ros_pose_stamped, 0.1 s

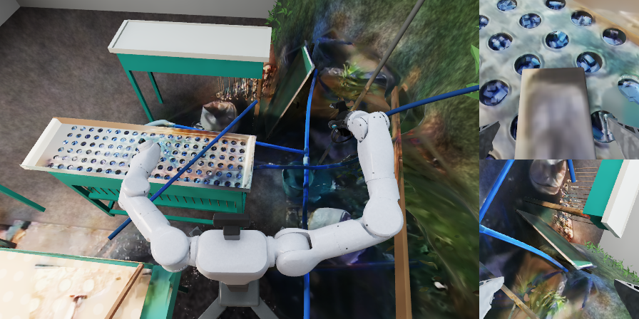R 552 -415 436, 75 18 -64, 58 28 76, 82. L 613 518 54, 48 40 -78, 60 -80 -4, 82. Camera -173 -39 1279, 52 2 -86, 1 -100 -2
right_pose: {position: {x: 0.5519, y: -0.4153, z: 0.4356}, orientation: {x: 0.511, y: 0.748, z: 0.314, w: 0.286}}
right_gripper: {position: 0.0820}
left_pose: {position: {x: 0.6128, y: 0.5182, z: 0.0537}, orientation: {x: -0.895, y: -0.294, z: -0.310, w: 0.123}}
left_gripper: {position: 0.0819}

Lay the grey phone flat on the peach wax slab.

right_gripper: {position: 0.0826}
left_pose: {position: {x: 0.6134, y: 0.5192, z: 0.0478}, orientation: {x: -0.892, y: -0.302, z: -0.313, w: 0.123}}
left_gripper: {position: 0.0821}
